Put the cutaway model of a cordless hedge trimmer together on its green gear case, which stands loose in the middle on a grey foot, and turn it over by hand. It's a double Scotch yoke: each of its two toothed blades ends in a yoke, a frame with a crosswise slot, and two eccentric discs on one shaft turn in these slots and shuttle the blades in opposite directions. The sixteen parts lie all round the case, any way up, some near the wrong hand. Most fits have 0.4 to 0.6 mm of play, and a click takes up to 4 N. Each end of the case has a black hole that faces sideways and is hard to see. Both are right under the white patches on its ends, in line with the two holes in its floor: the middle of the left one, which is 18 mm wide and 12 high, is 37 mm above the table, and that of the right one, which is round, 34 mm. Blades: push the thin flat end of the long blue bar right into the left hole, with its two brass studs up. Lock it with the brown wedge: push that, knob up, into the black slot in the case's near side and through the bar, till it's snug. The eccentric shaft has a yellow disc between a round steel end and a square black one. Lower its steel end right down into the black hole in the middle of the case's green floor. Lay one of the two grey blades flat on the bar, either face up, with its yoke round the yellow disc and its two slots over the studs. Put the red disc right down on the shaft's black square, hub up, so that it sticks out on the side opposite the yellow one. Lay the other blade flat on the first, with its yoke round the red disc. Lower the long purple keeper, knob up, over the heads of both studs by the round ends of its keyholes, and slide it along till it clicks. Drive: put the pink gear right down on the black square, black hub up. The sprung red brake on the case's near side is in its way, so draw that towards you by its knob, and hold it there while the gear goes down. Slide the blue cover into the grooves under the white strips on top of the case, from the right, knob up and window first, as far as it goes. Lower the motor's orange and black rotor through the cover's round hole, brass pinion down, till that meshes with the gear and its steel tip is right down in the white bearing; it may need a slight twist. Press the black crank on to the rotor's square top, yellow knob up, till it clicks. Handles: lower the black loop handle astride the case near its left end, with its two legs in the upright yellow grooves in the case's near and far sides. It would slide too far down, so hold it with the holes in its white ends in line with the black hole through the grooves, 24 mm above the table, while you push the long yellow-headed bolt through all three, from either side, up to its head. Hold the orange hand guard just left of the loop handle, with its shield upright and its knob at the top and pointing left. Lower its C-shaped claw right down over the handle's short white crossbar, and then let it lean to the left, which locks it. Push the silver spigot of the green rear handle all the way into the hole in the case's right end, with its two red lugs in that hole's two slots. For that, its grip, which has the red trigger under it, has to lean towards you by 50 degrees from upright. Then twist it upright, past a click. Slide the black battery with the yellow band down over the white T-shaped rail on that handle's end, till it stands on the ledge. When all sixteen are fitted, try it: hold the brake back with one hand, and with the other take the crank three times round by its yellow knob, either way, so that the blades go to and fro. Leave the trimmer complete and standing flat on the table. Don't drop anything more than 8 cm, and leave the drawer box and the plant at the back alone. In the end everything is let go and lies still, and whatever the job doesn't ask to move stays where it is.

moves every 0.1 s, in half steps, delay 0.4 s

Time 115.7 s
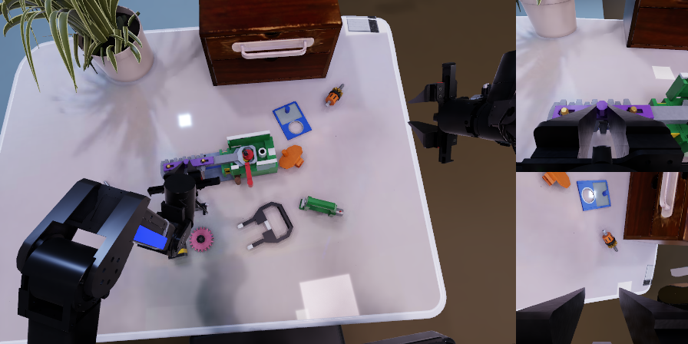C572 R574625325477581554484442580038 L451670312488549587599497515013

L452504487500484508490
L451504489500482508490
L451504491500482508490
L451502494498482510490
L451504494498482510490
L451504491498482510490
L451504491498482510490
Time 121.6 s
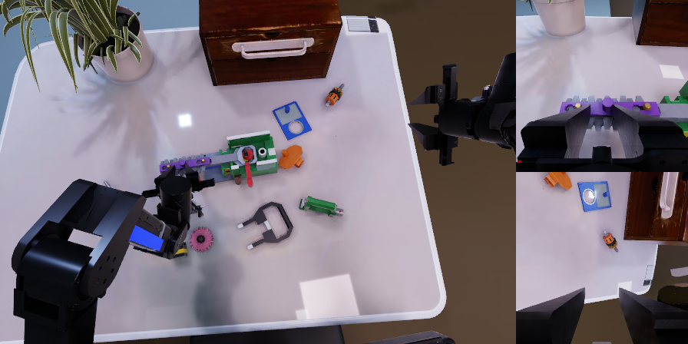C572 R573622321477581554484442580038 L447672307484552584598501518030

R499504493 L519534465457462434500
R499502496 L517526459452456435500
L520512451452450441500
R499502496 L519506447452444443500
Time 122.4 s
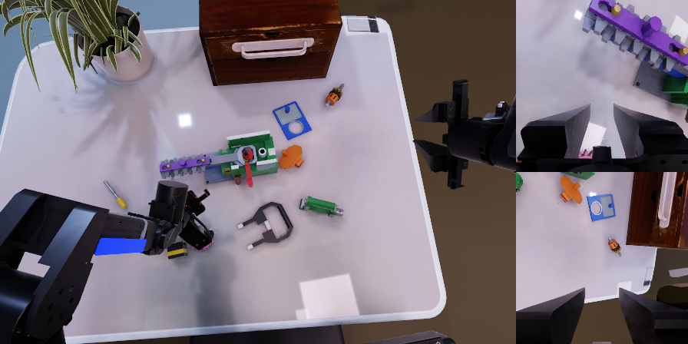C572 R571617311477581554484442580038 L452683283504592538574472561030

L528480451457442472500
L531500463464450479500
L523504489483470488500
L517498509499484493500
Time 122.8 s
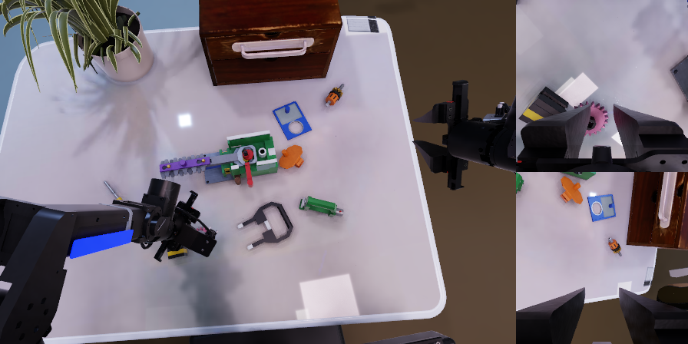C572 R571617311477581554484442580038 L454681271515598510544485588030

L512494524509494495500
L510494529511496495500
L510494529511498495500
L509494527510498496500
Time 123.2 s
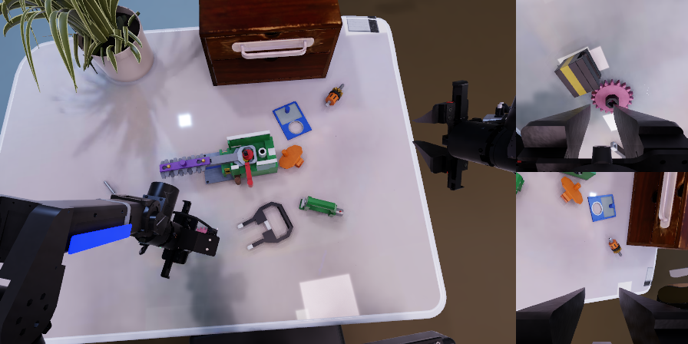C572 R571617311477581554484442580038 L457681261523597491519505598030

L506494521507498496500
L505494514506498497500
L504496510
L501498504
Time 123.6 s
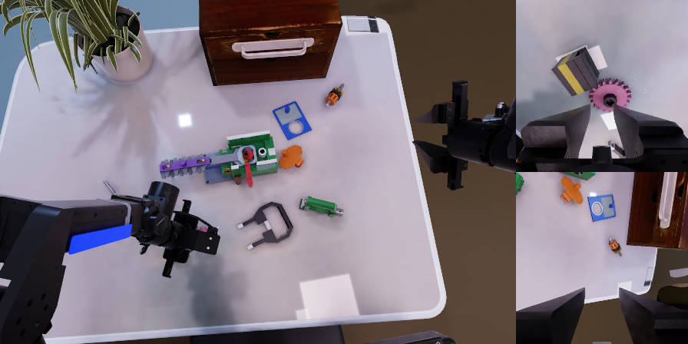C572 R571617311477581554484442580038 L457680262524597493518502598030

hold
hold
L503510500500500500511
L506520500500500500511
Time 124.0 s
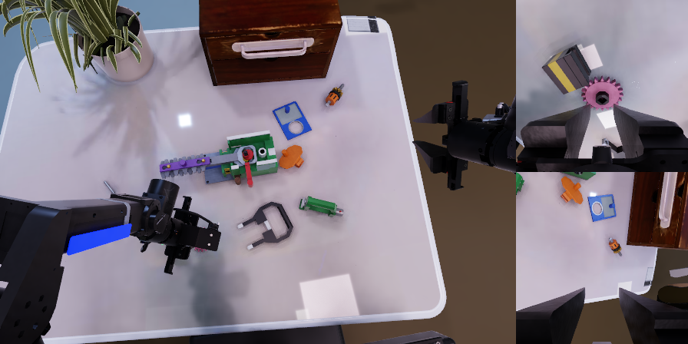C572 R571617311477581554484442580038 L458680264525597496518500598030

L507524499499500499506
L504516499
L503512500
L504514499
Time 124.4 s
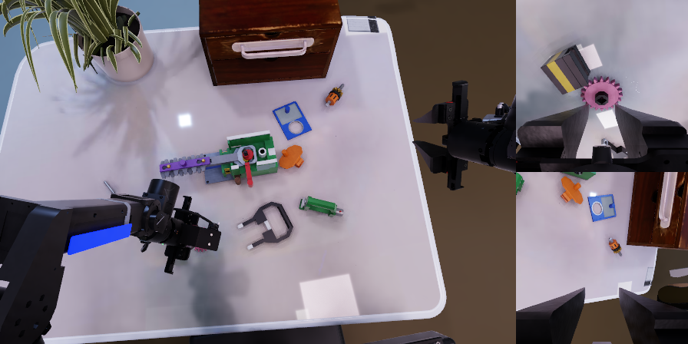C572 R571617311477581554484442580038 L458681264525597496518500598039

L504518499
L504518499
L503514500
L503510500
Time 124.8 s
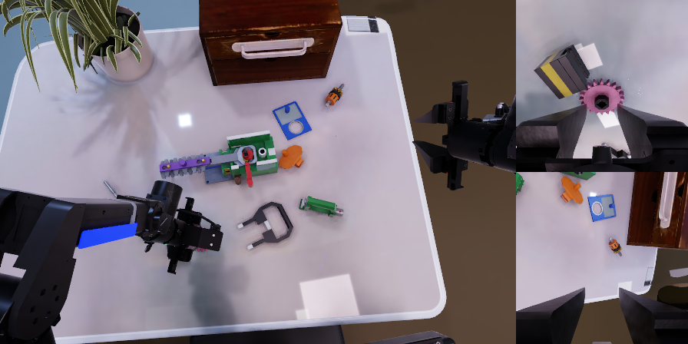C572 R571617311477581554484442580038 L459683264526596496517500598040

L503506500
hold
hold
hold
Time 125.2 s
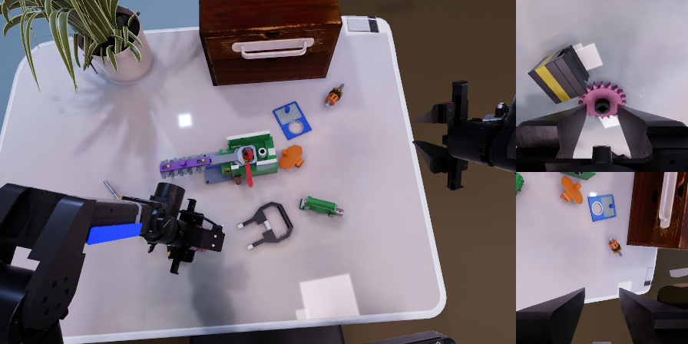C572 R571617311477581554484442580038 L460686264526596495518500598040

hold
hold
hold
hold
L499500501501500501470
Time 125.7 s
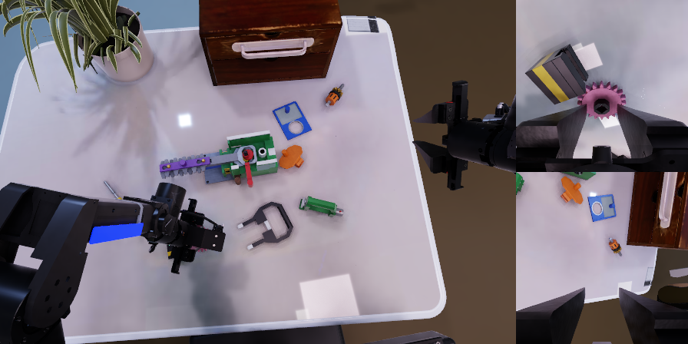C572 R571617311477581554484442580038 L460686264526596496517500598040

L500500500501500501470
L499500499499500501481
L497500500499500501491
L499500499499500501491
L499500499500500500491
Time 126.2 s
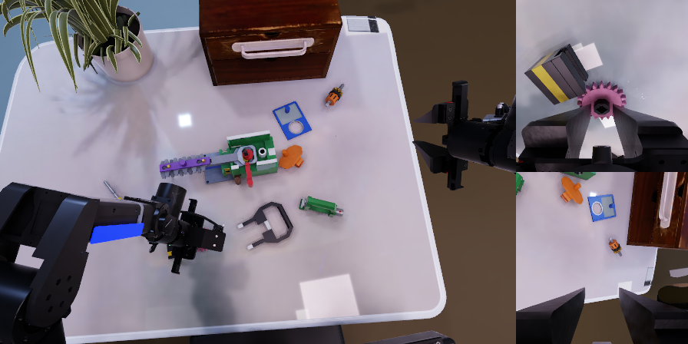C572 R571617311477581554484442580038 L460686264526596496518500598020

L499482499
L499462499
L508442529500490503490
L515434554498480504490
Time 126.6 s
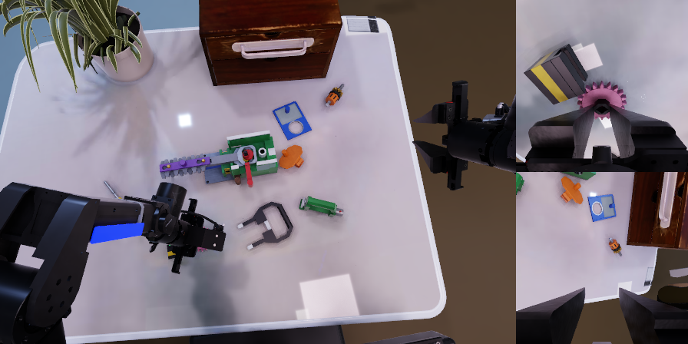C572 R571617311477581554484442580038 L460686264526597496517500598020

L529426586500464506490
L535418599498452507490
L539410600497446506490
L540402592496444504490
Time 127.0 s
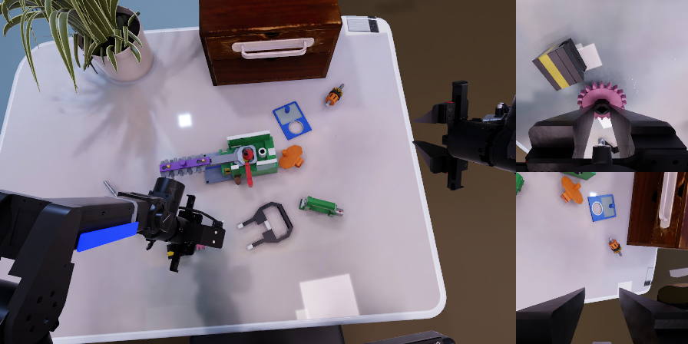C572 R571617311477581554484442580038 L461679267525597496514500599020

L545408589497436503490
L550418593499428501490
L559464598499416499490
L569498600499410496490
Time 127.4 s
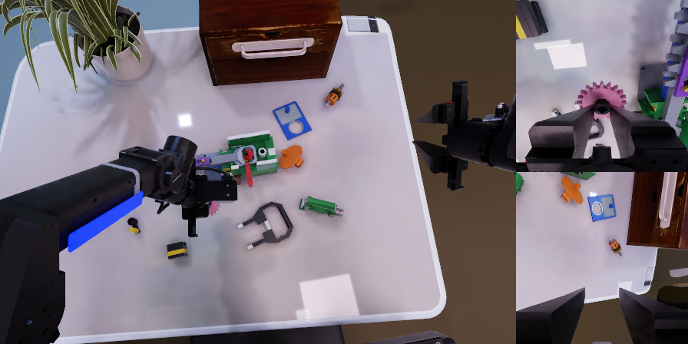C572 R571617311477581554484442580038 L468664287522598504487499599020

L565524584500416494490
L557530570503424492490
L534536545504450493490
L516544529504470496490
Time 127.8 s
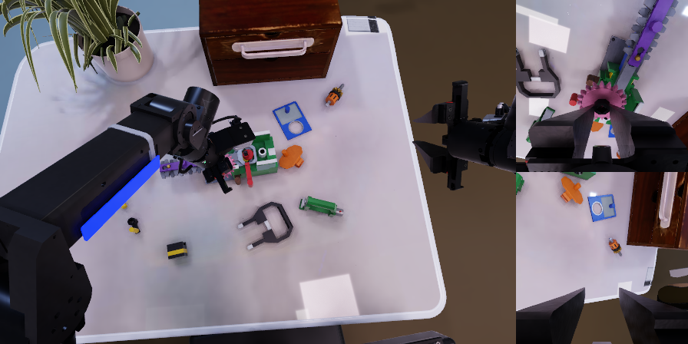C572 R571617311477581554484442580038 L478652306518597514445498584020

L501528518504486499490
L499508517504494499490
L501494516
L501494513
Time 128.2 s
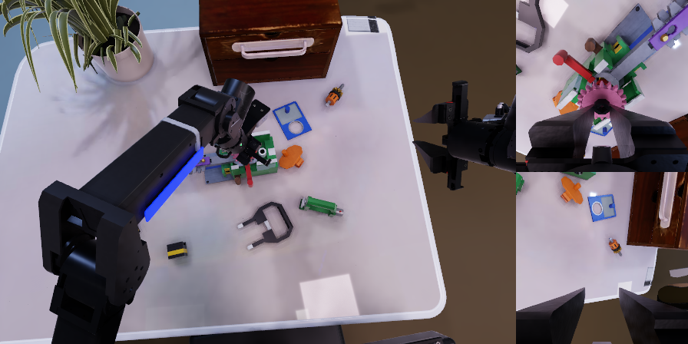C572 R571617311477581554484442580038 L488659316514597520418500557020

L500498508
L498498510
L500498508
L500500506
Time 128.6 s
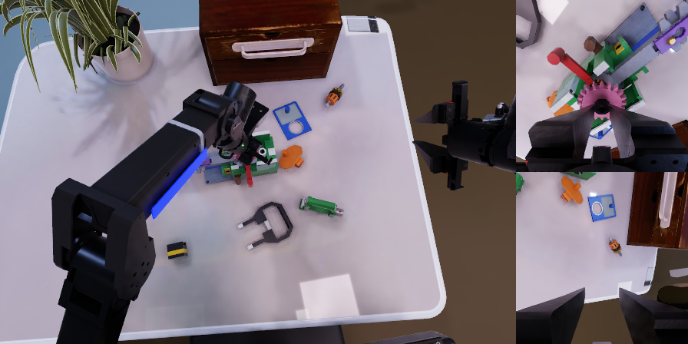C572 R571617311477581554484442580038 L489661317514597521416500554020

L498500504
hold
hold
hold
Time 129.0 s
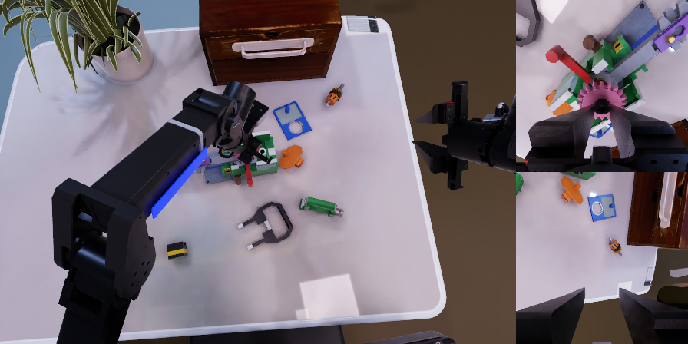C572 R571617311477581554484442580038 L489661317514597521416500554020

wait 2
R470532517501508513500
R440564535502516526500
R410586538500522538500
R403582537500526544500
R395576522499526548500
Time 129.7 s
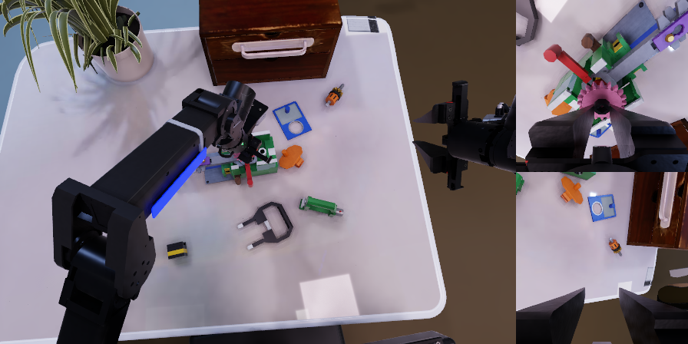C572 R569618311476581554486442580038 L488661318514597522416500554020

R389572508496526551500
R386566487491524555500
R385560474488522555500
R387550453484520556500
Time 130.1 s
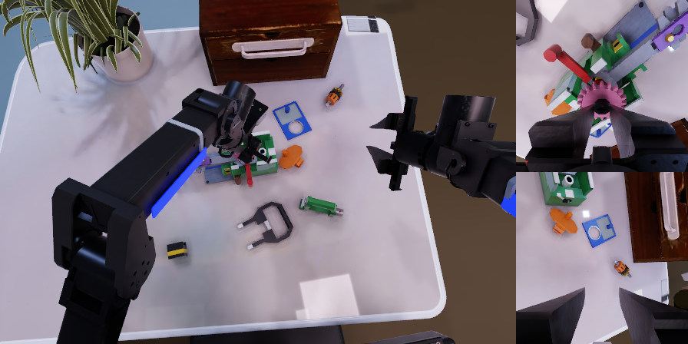C572 R552637315465575556511444582038 L488661318514597522416500554020

R389542440481520559500
R395530423476518562500
R401520412473516561500
R407516428474512552500
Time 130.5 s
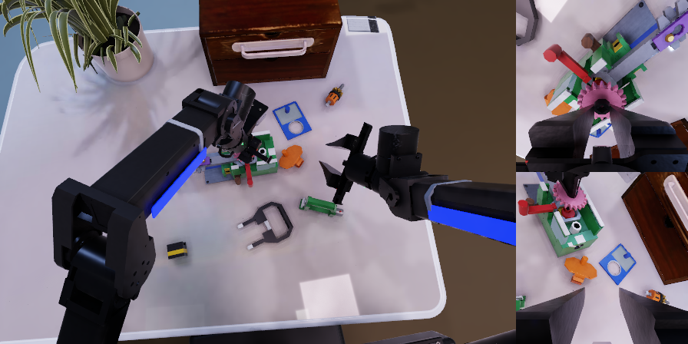C572 R531651309450567555537459583038 L488661318514597522416500554020

R414516449476508545500
R450508479486506526500
R482500495494506514500
R500496503498504504500
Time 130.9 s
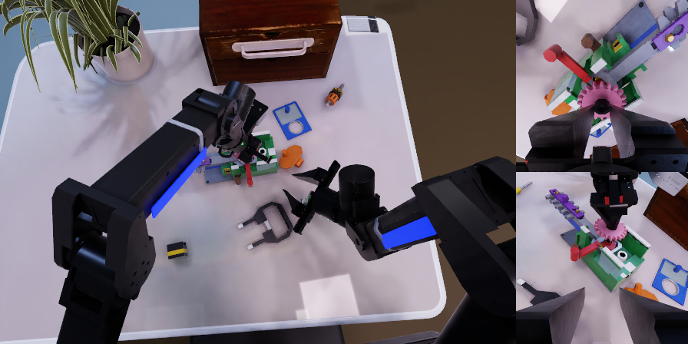C572 R514658294435557551553485584038 L488661318514597522416500554020

hold
R499502496
R499502496
R499502496
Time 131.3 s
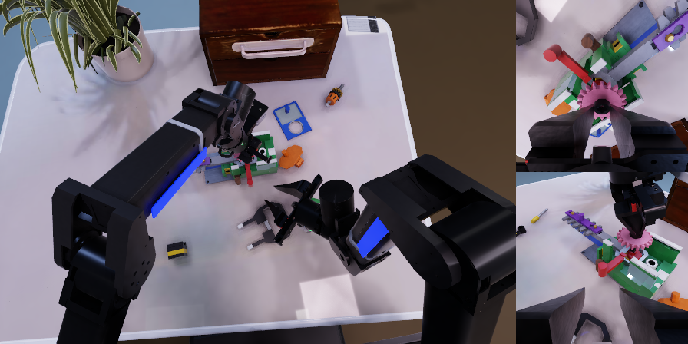C572 R505660290429551549557499582038 L488661318514597522416500554020

R499502496
hold
hold
hold
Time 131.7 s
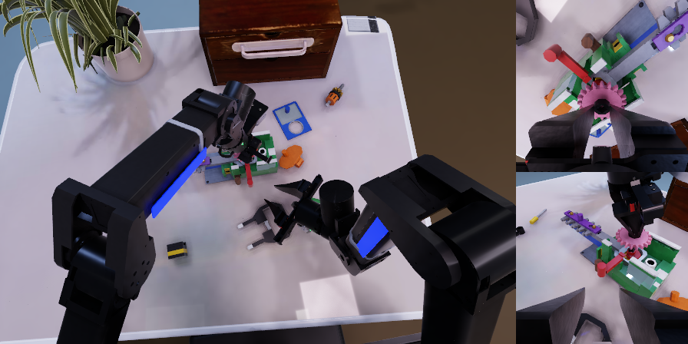C572 R505660290429551549557500582038 L488661318514597522416500554020

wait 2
R488508508
R475518518
R468522525
R471522527
R484514518
R485512517
R484514515
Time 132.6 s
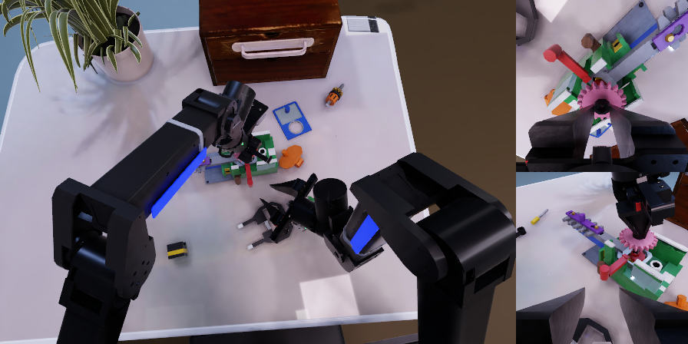C572 R501663292428551548556501583038 L488661318514597522416500554020

R483514516
R491510511
R493508510
R491508511
